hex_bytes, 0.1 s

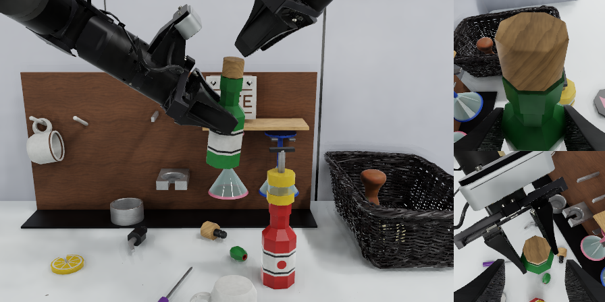R 34 28 570, -64 69 35, 44 -5 90, 49. L -2 125 595, 83 54 15, 8 15 -99, 45. Camera 355, 0 28 96, 100 0 0

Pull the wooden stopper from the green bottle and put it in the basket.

8008008008008008008488067FD801800800800AD0
